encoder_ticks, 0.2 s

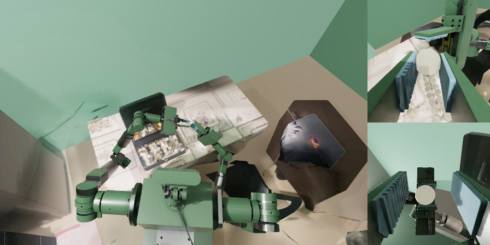R joints 104 -109 -78 -94 92 66 3, 477 -70 247, 48 76 45, 26 37 -89, 43. L joints -130 -91 128 -116 -56 78 28, 469 -27 265, 13 -91 -40, -96 -1 -29, 23. Camera -160 -31 1245, 54 2 -84, 6 -100 1
3233,805,1157,979,3092,2804,2077,43,566,1018,3501,724,1408,2936,2372,23

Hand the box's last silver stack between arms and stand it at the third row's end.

3224,799,1151,979,3103,2788,2072,44,570,1017,3495,728,1399,2927,2382,0
